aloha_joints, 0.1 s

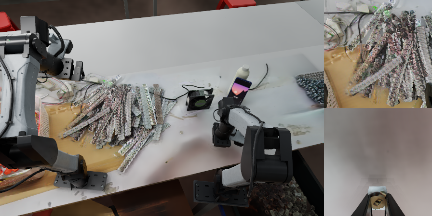R joints 1 81 41 -49 0 93, 207 -273 35, 1 0 -100, -100 2 -1, 16. L joints 12 77 99 -83 6 11, 280 321 323, 49 0 -87, 0 -100 0, 98. Camera -192 -39 842, 57 3 -82, 8 -100 3
[0.217, 1.351, 1.735, -1.451, 0.107, 0.189, 1.00, 0.025, 1.411, 0.713, -0.862, -0.004, 1.618, 0.16]

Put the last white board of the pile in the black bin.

[0.217, 1.351, 1.735, -1.451, 0.107, 0.189, 1.00, -0.022, 1.370, 0.761, -0.967, -0.003, 1.563, 0.10]
